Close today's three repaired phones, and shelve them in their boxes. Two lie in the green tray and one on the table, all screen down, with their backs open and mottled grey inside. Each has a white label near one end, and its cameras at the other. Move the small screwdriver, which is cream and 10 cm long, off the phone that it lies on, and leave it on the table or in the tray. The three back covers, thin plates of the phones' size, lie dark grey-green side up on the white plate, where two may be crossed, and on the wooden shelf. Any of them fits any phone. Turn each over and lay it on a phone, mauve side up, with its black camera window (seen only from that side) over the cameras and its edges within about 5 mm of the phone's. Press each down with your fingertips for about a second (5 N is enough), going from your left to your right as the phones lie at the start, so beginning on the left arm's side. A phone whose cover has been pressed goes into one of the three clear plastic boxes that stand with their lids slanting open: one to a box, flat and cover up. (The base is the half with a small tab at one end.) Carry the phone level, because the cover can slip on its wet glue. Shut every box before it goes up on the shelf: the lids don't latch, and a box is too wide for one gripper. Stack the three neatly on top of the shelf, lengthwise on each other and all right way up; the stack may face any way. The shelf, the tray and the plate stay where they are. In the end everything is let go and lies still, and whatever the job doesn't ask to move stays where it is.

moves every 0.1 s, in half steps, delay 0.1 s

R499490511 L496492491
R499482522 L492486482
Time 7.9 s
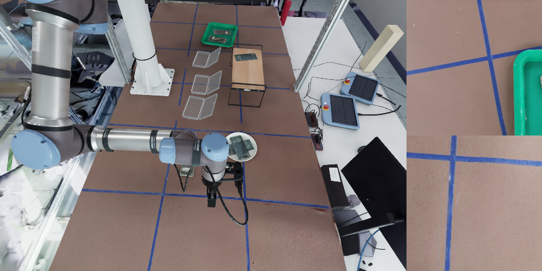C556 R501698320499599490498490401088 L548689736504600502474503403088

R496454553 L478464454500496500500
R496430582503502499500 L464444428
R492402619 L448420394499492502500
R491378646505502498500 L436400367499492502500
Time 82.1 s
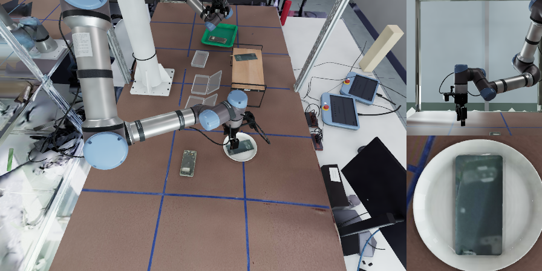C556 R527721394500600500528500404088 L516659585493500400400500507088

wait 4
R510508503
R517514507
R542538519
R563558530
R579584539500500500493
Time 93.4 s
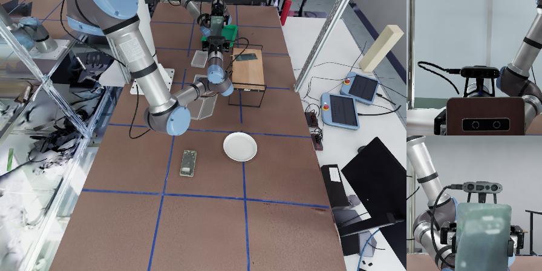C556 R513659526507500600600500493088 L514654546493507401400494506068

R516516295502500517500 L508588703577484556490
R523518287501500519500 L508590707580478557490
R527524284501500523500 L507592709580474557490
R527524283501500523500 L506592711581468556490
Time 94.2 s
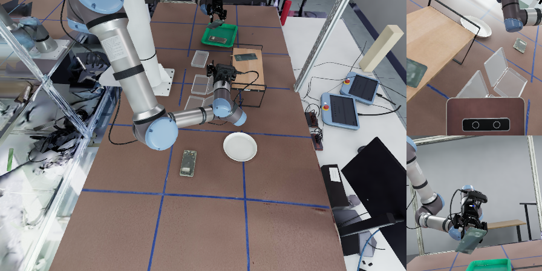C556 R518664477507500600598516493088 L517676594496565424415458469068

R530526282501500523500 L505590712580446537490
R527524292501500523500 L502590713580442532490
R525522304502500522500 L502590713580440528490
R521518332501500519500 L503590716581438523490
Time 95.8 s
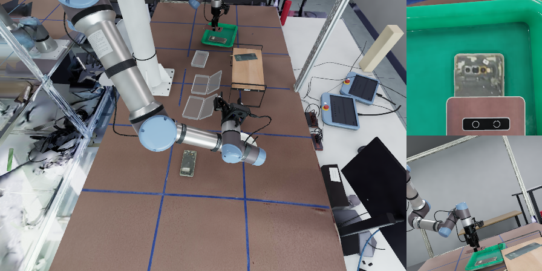C556 R525669428507500600594535493088 L519724667500600500469500405068

L500508504
hold
hold
hold
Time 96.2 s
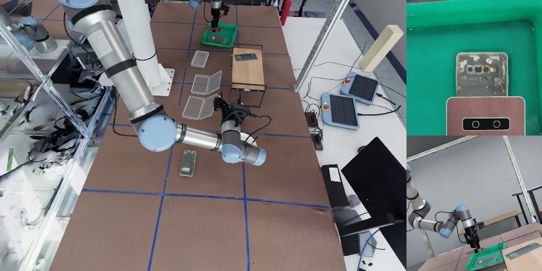C556 R525669428507500600594534493088 L519725667500600500469500405068

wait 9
L508508498
L514516496
L535542490
L554564484
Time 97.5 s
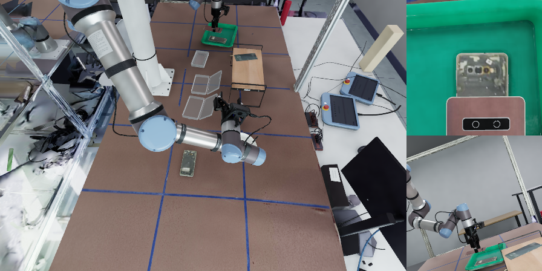C556 R525669428507500600594534493088 L520726667500600500469500405068

L562588479
L564606478
L548594483
L532578488
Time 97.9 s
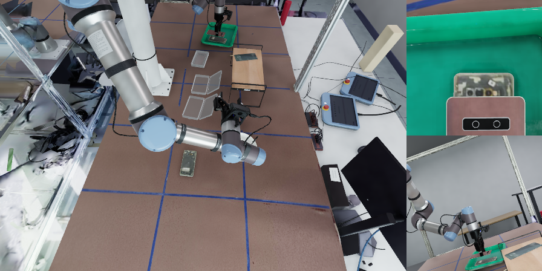C556 R525669427507500600594535493088 L527735665500600500469500405068

L517556493
L509540496
L504526497
L501516498
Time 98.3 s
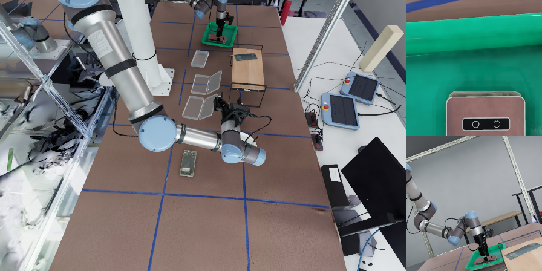C556 R525669427507500600594535493088 L530742664500600500469500405068

L500510500
L500506500
hold
hold
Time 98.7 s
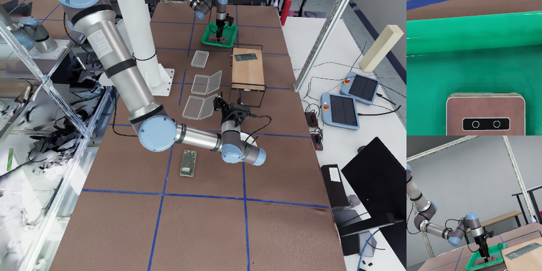C556 R525669428507500600594534493088 L530744664500600500469500405068

hold
hold
hold
L500498500499500502514
L500498500499500502512
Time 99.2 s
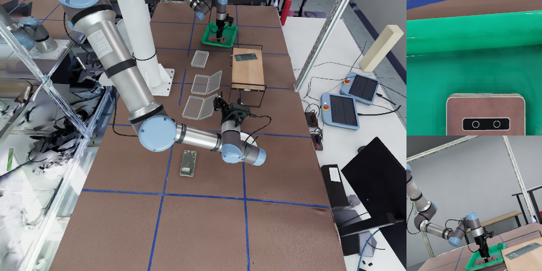C556 R525669428507500600594534493088 L530744664500600500469500405068

L500498500499500502512
L500496500499500502512
L500498500500500500509
hold
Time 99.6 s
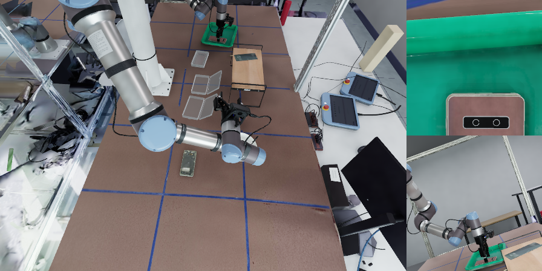C556 R525669428507500600594534493088 L530744664500600500469500405080

L500492500
L500484500
L496480503500500500490
L491480504500500500489
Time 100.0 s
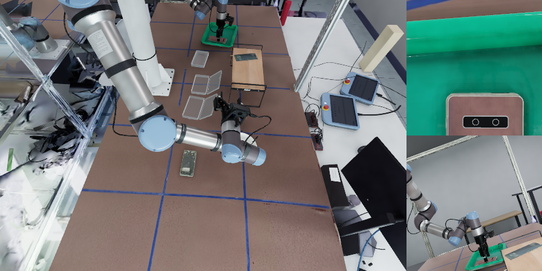C556 R525669428507500600594535493088 L530743664500600500469500405080

L485484506500500500475
L480490507500500500475
L477496508500500500470
L477500508500500500473
